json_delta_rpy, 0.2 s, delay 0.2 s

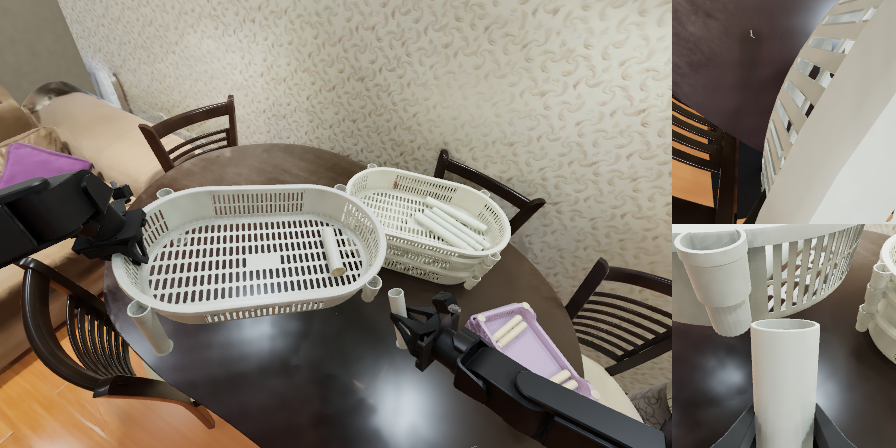R 352 -289 253, 80 47 -37, 49 -87 -2, 25. L 498 191 268, 2 -26 -97, 7 -96 26, 11. Camera 103 -52 776, 67 -20 -71, -15 -98 14

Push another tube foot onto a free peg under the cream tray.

{"right": {"position": {"x": 4.3, "y": 6.7, "z": -10.5}, "rotation": {"roll": 0.6, "pitch": -1.9, "yaw": 0.8}, "grip": 0.00}, "left": {"position": {"x": 0.4, "y": 0.3, "z": 1.1}, "grip": 0.00}}
